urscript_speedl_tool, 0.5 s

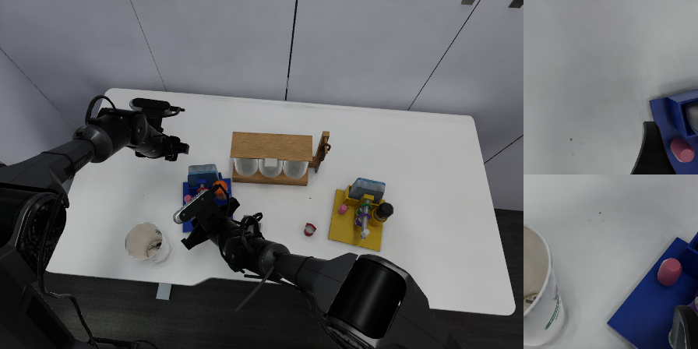R -148 722 241, -55 64 54, 72 3 70, 13. L -228 676 377, 4 95 31, 99 0 -13, 39. Camera 858, 0 91 42, 100 0 0

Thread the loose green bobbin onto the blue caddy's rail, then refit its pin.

speedl(in_tool([-0.012, -0.002, 0.014, 0.01, 0.03, 0.01]), a=5) # right
rq_move(242) # right
speedl(in_tool([0.000, 0.000, 0.000, 0.00, 0.00, 0.00]), a=5) # left
rq_move(155) # left
